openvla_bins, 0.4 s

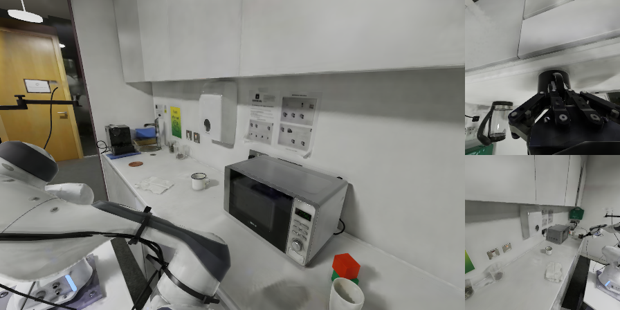R 121 422 389, 61 60 52, -42 -31 85, 13. Camera 571, 3 -95 -31

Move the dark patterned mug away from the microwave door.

128 128 128 128 128 128 1
